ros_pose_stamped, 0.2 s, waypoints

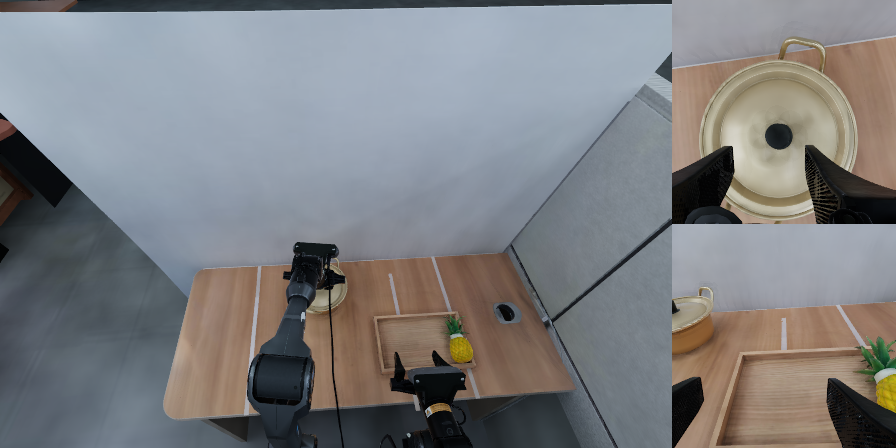R 180 -140 125, 92 7 -38, 4 -100 -9, 92. L 400 106 132, 39 -5 -92, -11 -99 0, 54. Camera -72 59 936, 65 -1 -76, -3 -100 -1
right_pose: {position: {x: 0.1804, y: -0.1405, z: 0.1253}, orientation: {x: -0.829, y: 0.010, z: -0.557, w: 0.048}}
right_gripper: {position: 0.0918}
left_pose: {position: {x: 0.3997, y: 0.1059, z: 0.1319}, orientation: {x: 0.979, y: -0.055, z: 0.198, w: 0.012}}
left_gripper: {position: 0.0538}

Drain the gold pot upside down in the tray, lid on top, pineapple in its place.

left_pose: {position: {x: 0.4125, y: 0.1002, z: 0.1141}, orientation: {x: 0.977, y: -0.053, z: 0.205, w: 0.012}}
left_gripper: {position: 0.0526}
